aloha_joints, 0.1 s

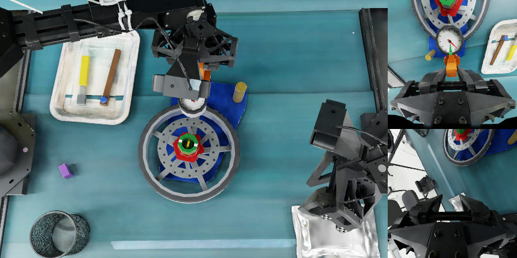R joints 21 -29 43 1 46 52, -109 -185 192, -17 47 -87, 81 -43 -40, 51. L joints 18 26 -17 0 80 116, 152 2 149, 1 -3 -100, 17 99 -3, 26. Camera -163 5 775, 28 1 -96, 0 -100 -1
[0.313, 0.448, -0.303, 0.006, 1.394, 2.030, 0.37, 0.374, -0.503, 0.749, 0.019, 0.798, 0.911, 0.73]

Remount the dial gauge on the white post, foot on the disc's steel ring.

[0.309, 0.477, -0.307, 0.009, 1.388, 2.029, 0.00, 0.374, -0.503, 0.749, 0.019, 0.798, 0.911, 0.74]
